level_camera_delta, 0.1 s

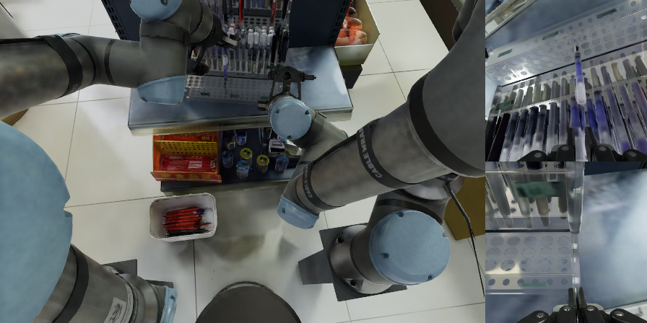R 108 669 494, 6 74 66, 100 -1 -8, 4. L -46 505 558, 27 79 55, -90 -1 44, 14. Camera 1250, 0 91 42, 100 0 0

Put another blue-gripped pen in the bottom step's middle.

R500500500500500500496 L502500503500500500501
